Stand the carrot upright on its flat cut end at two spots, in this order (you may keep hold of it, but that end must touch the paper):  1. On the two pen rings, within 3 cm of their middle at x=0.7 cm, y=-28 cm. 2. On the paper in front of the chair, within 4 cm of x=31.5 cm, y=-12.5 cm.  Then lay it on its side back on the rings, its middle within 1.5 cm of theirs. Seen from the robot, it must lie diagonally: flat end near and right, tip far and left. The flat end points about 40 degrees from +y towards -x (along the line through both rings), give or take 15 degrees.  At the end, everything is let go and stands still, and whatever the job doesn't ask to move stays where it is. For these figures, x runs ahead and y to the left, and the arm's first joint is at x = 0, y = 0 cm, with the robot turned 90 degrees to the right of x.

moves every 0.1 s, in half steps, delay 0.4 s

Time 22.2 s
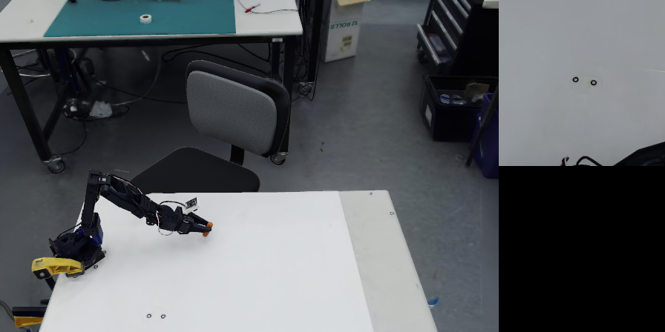C542 R474726439585552508481515597014

R486490425492518524490
R482490427495518525490
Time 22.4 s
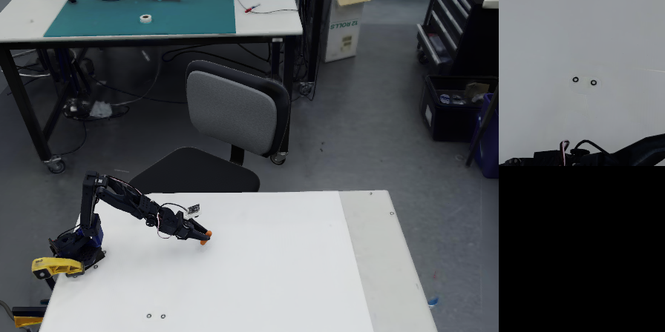C542 R474726432579561501485518597014

R480490431496516527490
R476494432497516528490
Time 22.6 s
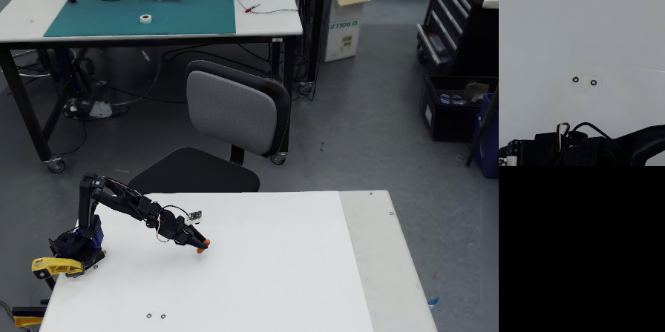C542 R472726425571570494488521597014

R471500432500516529490
R466502436503516529490
